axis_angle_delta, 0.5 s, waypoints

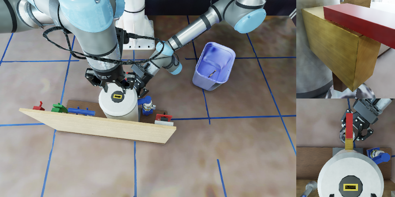R 594 -55 343, -2 1 -100, 15 99 1, 58. L 466 -37 38, 52 -65 -56, -78 -62 0, 68. Camera 849 21 817, -42 6 -91, 5 100 4

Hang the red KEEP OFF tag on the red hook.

right position: 1.9 5.4 -0.4; rotation: -0.03 -0.26 -0.97 43.9; gripper: 5.8
left position: -5.5 7.6 5.0; rotation: -0.07 -0.01 -1.00 0.9; gripper: 2.7
